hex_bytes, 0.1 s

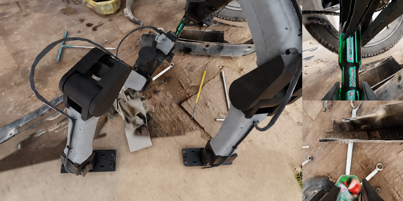R 137 350 442, -34 84 43, 90 42 -9, 21. L 104 405 422, 61 -16 77, 79 17 -59, 24. Camera 598, 2 94 33, 100 -2 0

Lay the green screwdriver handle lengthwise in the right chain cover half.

8068078027F98027FFE108087FB802800800800D97
